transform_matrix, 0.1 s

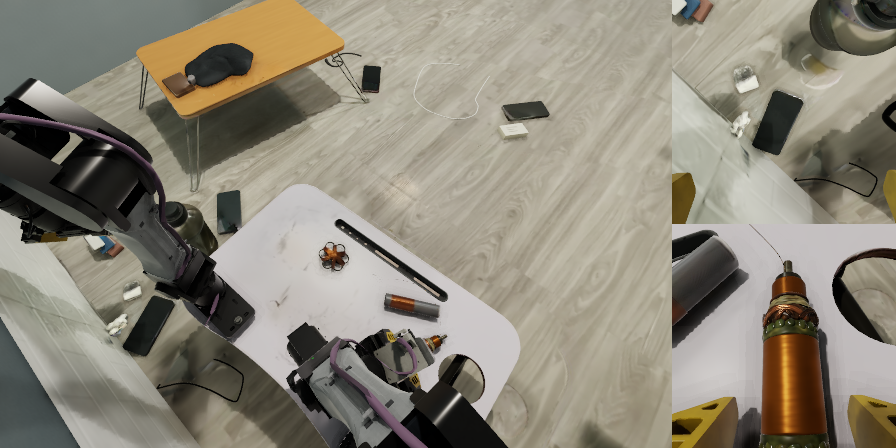R 143 -133 269, 70 -31 -65, -41 -91 0, 54. L -76 468 336, 9 9 -99, 74 -68 0, 94. Camera 0 -101 914, 38 32 -87, 65 -76 0
right matrix: 0.592 -0.408 0.695 0.143 -0.261 -0.913 -0.314 -0.133 0.763 0.004 -0.647 0.269; gripper: 0.054
left matrix: 0.671 0.736 0.092 -0.076 0.729 -0.677 0.095 0.468 0.132 0.004 -0.991 0.336; gripper: 0.094

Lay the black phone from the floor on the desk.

right matrix: 0.592 -0.408 0.695 0.143 -0.259 -0.913 -0.315 -0.133 0.763 0.006 -0.646 0.270; gripper: 0.055
